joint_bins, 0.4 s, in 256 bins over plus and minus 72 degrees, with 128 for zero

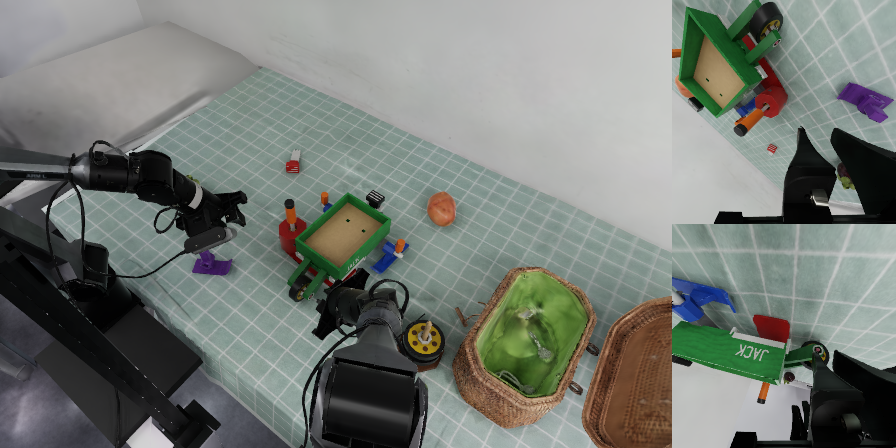R joints 27 91 -38 69 29 52, 246 -65 73, 19 61 -77, -97 0 -24, 21. L joints -37 69 -41 15 43 85, 239 170 135, 44 -10 -89, -66 64 -39, 35. Camera -67 -331 826, 49 38 -79, 61 -79 -1

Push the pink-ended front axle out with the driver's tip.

128 128 128 128 127 129 51 112 143 128 188 125 127 92
